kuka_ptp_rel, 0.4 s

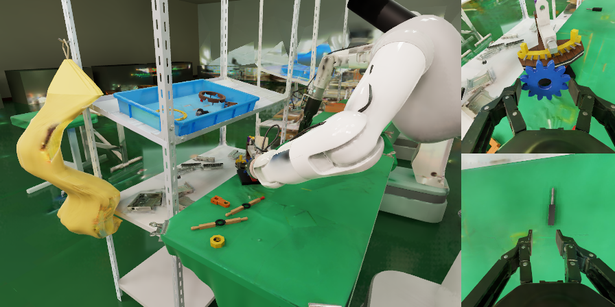R joints 107 -22 -82 68 -91 -69 97, 408 -484 87, 25 3 -97, -13 -99 -6, 36. L joints -54 29 57 -77 19 39 38, 427 99 120, 50 -77 -39, -86 -48 -16, 72. Camera 2 988 551, 47 -81 -35, -86 -51 0

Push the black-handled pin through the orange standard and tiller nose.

R: PTP_REL {A1 -0.37, A2 -5.16, A3 -1.33, A4 -6.17, A5 -2.37, A6 -1.31, A7 1.99}
R: GRIP(37.1)
L: PTP_REL {A1 9.70, A2 6.71, A3 -6.74, A4 3.73, A5 -8.05, A6 3.51, A7 4.87}
L: GRIP(60.0)
